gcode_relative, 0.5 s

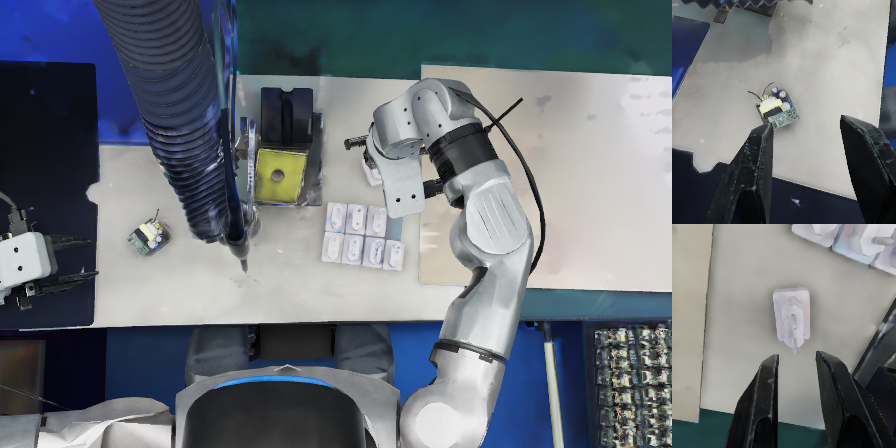R 313 -128 68, -1 -1 -100, -22 98 -1, 19. L 177 245 123, 19 -74 -65, -97 -26 1, 34. Camera 142 -4 857, 10 -8 -99, -1 -100 8

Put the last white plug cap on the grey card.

T1 G91 G1 X-1.2 Y-1.0 Z-26.8 A0.4 B0.1 C0.1 S32.9
T2 G91 G1 X0.0 Y0.0 Z0.0 A0.0 B0.0 C0.0 S33.8
